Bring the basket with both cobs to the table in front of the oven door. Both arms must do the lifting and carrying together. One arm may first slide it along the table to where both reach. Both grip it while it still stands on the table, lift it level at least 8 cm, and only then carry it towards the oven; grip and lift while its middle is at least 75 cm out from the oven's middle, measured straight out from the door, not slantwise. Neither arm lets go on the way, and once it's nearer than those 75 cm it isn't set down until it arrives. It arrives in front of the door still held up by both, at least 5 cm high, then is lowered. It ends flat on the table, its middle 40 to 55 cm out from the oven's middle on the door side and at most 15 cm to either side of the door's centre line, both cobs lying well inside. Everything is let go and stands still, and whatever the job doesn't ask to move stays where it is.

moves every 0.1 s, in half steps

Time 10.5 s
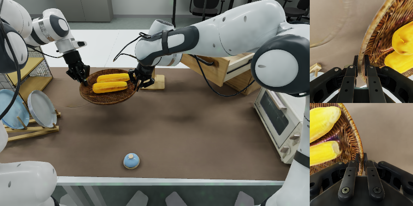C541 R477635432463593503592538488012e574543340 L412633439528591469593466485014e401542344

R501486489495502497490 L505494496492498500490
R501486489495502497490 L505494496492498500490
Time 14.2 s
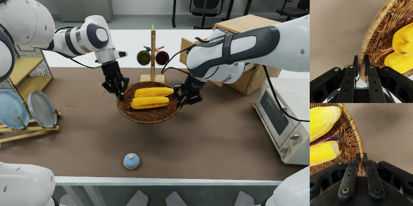C541 R528634400465594502592535483013e599527300 L464632410525590464593467483014e412534326

R584492467 L587500468503496495490
R593494468 L597500467503496495490
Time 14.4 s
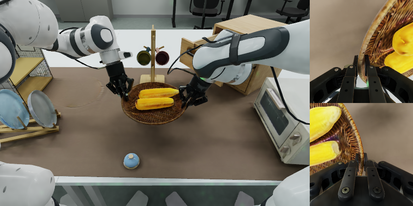C541 R534634398465593502592535483013e601527296 L470632408525590464593467483014e413534325

R573494472 L576500473
R576494473 L579502478
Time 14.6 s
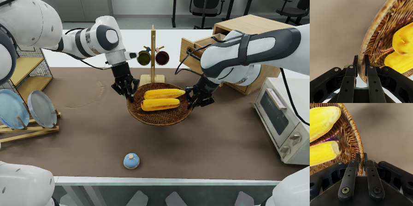C541 R540634397464593502592536483013e603527293 L475632406525590465593468483014e414534325

R580494476502500501490 L584502481
R579494478 L583504485
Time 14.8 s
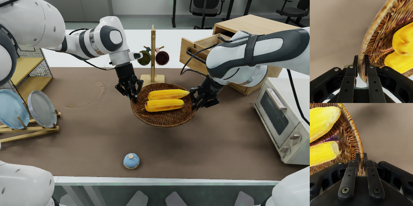C541 R544634396464593502592536483013e605527290 L480632405525590465593468483014e415534325

R590494481 L595504491500500494490
R597494484 L600504495
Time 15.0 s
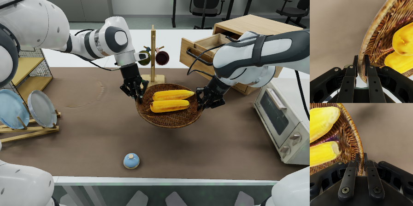C541 R550633395464593502592536483013e606528288 L486632404525591466593468483014e416534326

R600496487502502501490 L603506499
R598498488 L604510502
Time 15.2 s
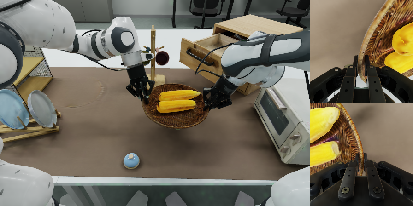C541 R557633395464593502592536482013e607528285 L493632404525591466593468483014e418535328

R590514490 L597524505
R584526489 L589536507
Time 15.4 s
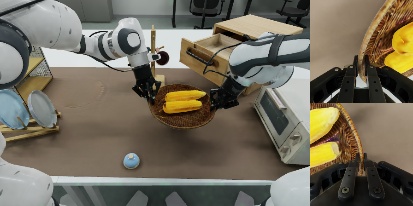C541 R562634395463593502591536482013e608529284 L498632403526590466593467483014e419536330

R561550489 L566558507
R543566490 L548574508
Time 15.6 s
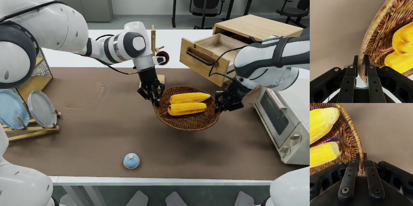C541 R569637394463593502591537481012e608529284 L504636403526590465593466483014e421538333

R523580494 L528586511
R510590497 L516592512
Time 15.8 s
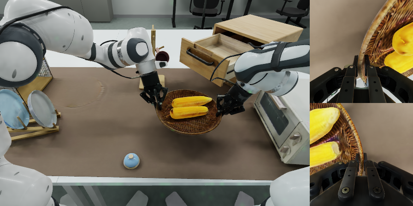C541 R570641393464593502591536481012e608528285 L506640403527589464592466483014e422539336

R501590498 L507592511
R497584497 L503584510
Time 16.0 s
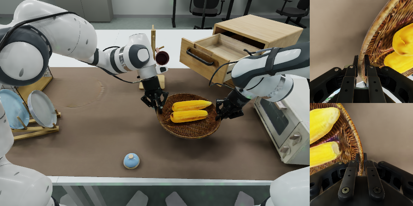C541 R571649394464593503591536481012e607528290 L507648403527589463593466485014e423541339

R495564497 L500566508506504498490
R495554497 L500554508506504498490
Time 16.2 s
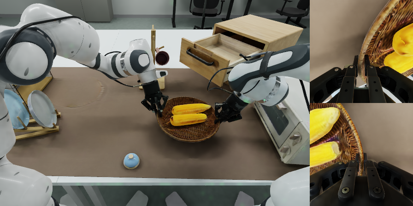C541 R571653394464593503591536480012e606527294 L507653404527589463593466485014e424543342

R495544497 L500544506506504498490
R495540495 L500540506506504498490
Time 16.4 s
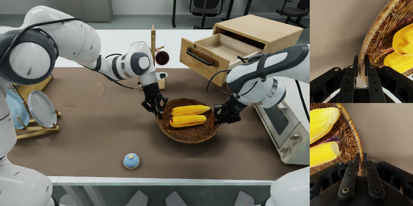C541 R571656394464593502591536481012e606527297 L507656404527589463593466485014e424543343

R494536493 L499536504506504498490
R496532493 L499532504506504498490
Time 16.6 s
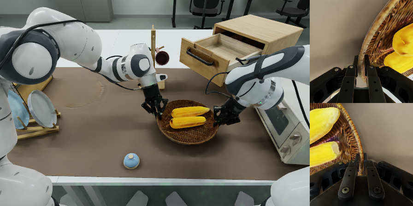C541 R571658394464593502591536480012e605527299 L507658404527589463593466485014e424544344

R496530493 L501530504508504498490
R496522493 L501524504508504498490
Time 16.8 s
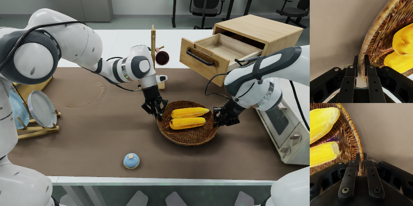C541 R571660394464593502591536481012e605527300 L507659404527589463593466485014e424544344

R496522493 L501524504508504498490
R496524493 L499526504506504498490
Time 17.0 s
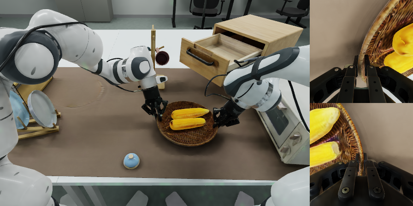C541 R571661394464593503591536481012e605527301 L507660404527589463593466485014e424545344

R496522493 L499524504506504498490
R496518493 L499520504506504498490
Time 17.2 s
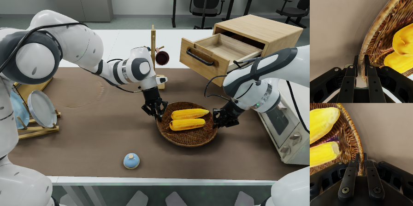C541 R571662394463593502591536481012e604527302 L507661404526589463593466485014e425545345

R496512493 L501514504506504498490
R496508493 L499510504506504498490
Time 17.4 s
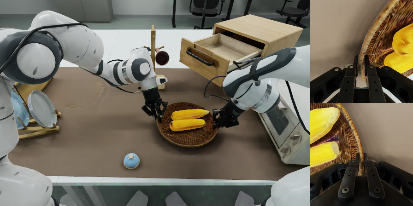C541 R571662394464593502591536481012e604527303 L507662404526589463593466485014e425545345

R496506493 L499508504508504498490
R496506493 L499508504506504498490
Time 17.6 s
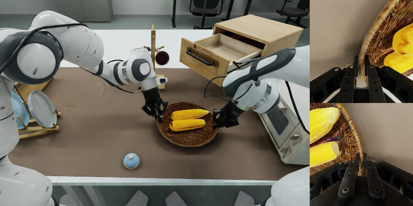C541 R571663394464593503591536481012e604527303 L507662404527589463593466485014e425545345

R493504491 L499508502506504498490
R493504491 L499506502506504498490
R493504491 L499506502506504498490
R493504491 L499506502506504498490
R493504491 L499506502506504498490
R493504491 L499506502506504498490
R493504491 L499506502506504498490
R493504491 L499506502506504498490
R493504491 L499506502
R493504491 L499506502
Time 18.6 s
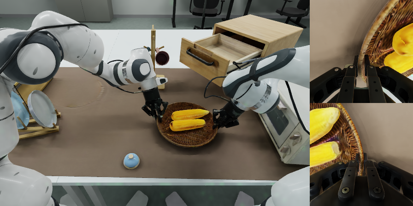C541 R571663394464593503591536481012e604527303 L507662404527589464593466484014e425545345

R496500495502496501526 L499500502504504499524
R500496500502496501526 L501496502504504499524
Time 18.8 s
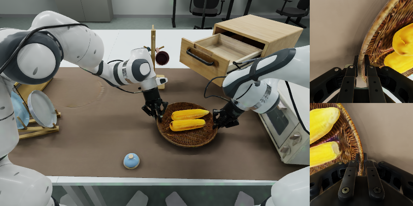C541 R571663394464593503591536481017e604527303 L507662404527589464593466484019e425545345

R500496500502496501526 L501496502504504499524
R504496499500498500517 L497496503504502499514
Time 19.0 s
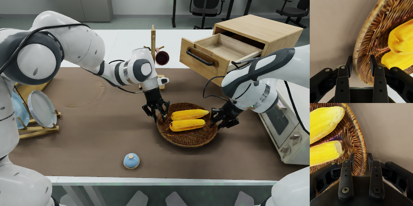C541 R570662395464593503592536483035e604527303 L509662403526589464592466483037e425545345

R518482497500502500505 L485482512
R528468495 L474468520
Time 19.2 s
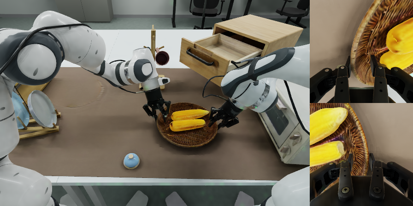C541 R569661395463593503592537484038e604527302 L510661403527590464592466482038e426545345

R535442492 L468440525
R543418490 L460414528
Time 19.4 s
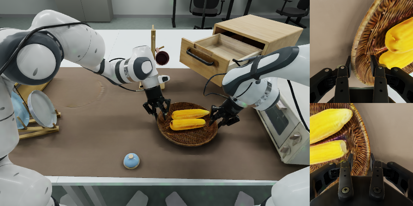C541 R570658395464593503592536485038e605527299 L509658405527590465592465482038e425545344

R547396489 L457390524
R544380488498506501500 L458376520
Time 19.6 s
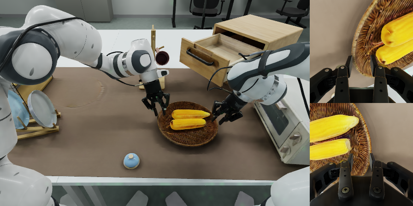C541 R571651396463593503592537485038e607527294 L508651407527590465592465482038e424543342

R539386485498506501500 L462382513
R535398484498506499500 L464394506
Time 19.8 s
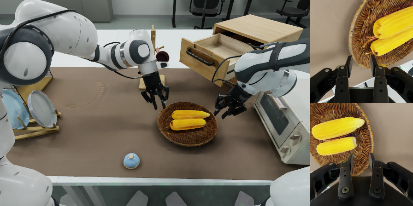C541 R572641396462592504591538486038e608528287 L508642408527590466592465482038e423541340

R533438483497506497500 L468432503
R531470485495506495500 L469464500
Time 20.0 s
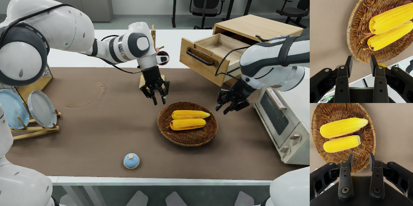C541 R572635395461592505591539486038e609529283 L508636408527590466592465482038e423540338

R531496485495506495500 L469488500
R532508487493506496500 L469496500
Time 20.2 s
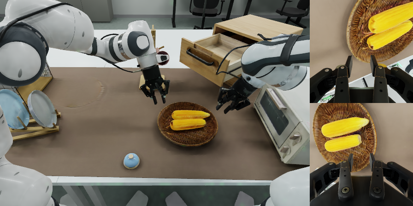C541 R572634395461592505591539486038e610529281 L508636408527590466592465482038e422540338

R532510489493506496500 L469498500
R532510489495506495500 L469498502
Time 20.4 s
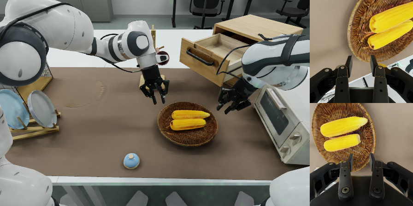C541 R573635395462592504591539485038e609529281 L506636408527590466592466483038e422540338

R527508493495506495500 L473496501
R515506494497504497500 L484496500
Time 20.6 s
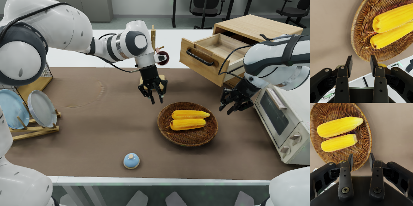C541 R576635394463593503591537483038e609529281 L504636409527590465593466484038e422540338

R505504496 L491494496
L496496495
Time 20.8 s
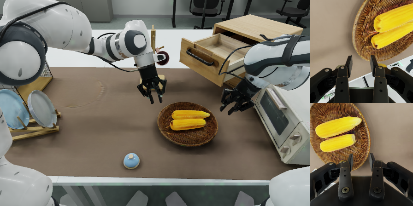C541 R576635394463593503591537482038e609529281 L504635409526590465593466483038e422540338

L499498496
L501500496
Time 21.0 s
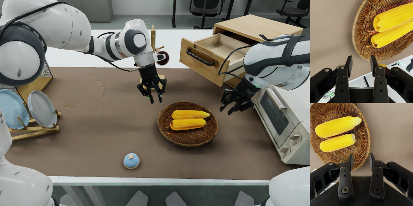C541 R576635394463593503591537482038e609529281 L504635409526590465592466483038e422540337

L501504496
L501504498
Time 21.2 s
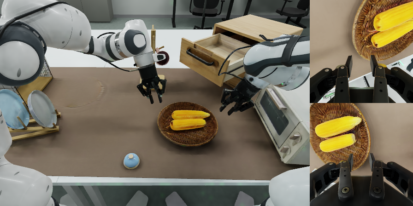C541 R576635394463593503591537482038e609529281 L504635409526590465592466482038e422540337

hold
hold
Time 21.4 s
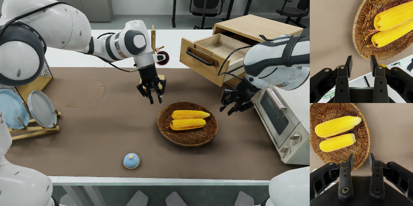C541 R576635394463593503591537482038e609529281 L503635408526590465592466482038e422540337

hold
hold
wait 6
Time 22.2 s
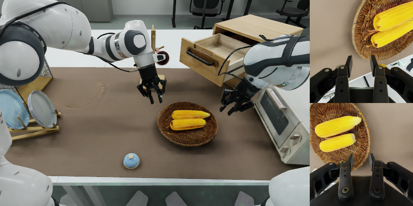C541 R576635394463593503591537482038e609529281 L504635409527590465592466482038e422540337

hold
hold
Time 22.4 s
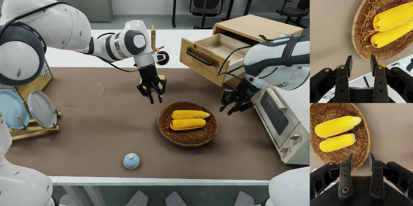C541 R576635394463593503591537482038e609529281 L504635409527590465592466483038e422540337

hold
hold
